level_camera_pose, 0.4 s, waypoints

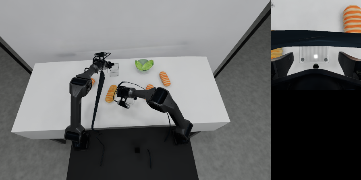R -44 959 496, 13 91 40, 95 0 -30, 100. L -227 959 752, 2 83 56, -99 11 -12, 39. Camera 1071, 0 87 48, 100 -1 0
R489740374513591540595500470100 L443740438502583556401511488039

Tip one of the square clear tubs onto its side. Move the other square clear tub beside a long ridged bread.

R489752376513591540595500469100 L443750441502583556401511487038
